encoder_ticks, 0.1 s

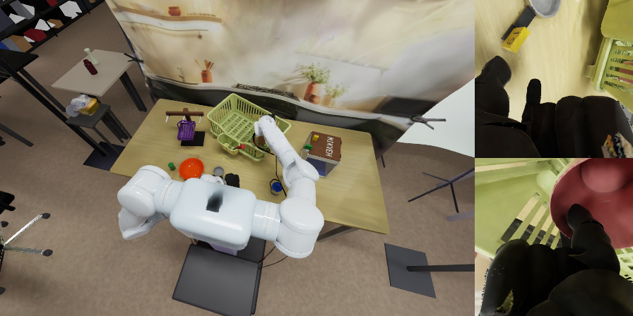R joints -35 -79 27 -57 -59 25 37, 644 -76 134, 7 26 -96, -96 27 0, 2, tips 24 -137 200, 15 -153 183, -4 -126 111, 10 -126 101, 20 -115 89. L joints 109 -62 -48 -132 133 -38 -33, 250 54 85, 9 29 -95, 62 -76 -18, 33, tips 6 135 199, 14 173 190, -1 135 104, 16 126 89, 28 121 85. Camera -138 -92 1042, 50 12 -86, 24 -97 0
1652,1154,2352,1395,1381,2335,2474,2,24,-137,200,15,-153,183,-4,-126,111,10,-126,101,20,-115,89,3290,1345,1507,549,3562,1616,1673,33,6,135,199,14,173,190,-1,135,104,16,126,89,28,121,85

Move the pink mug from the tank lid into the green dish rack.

1648,1148,2351,1407,1380,2333,2461,0,24,-137,200,15,-153,183,-4,-126,111,10,-126,101,20,-115,89,3290,1345,1507,549,3562,1616,1673,32,5,135,199,14,173,190,-1,135,104,16,126,89,28,121,85
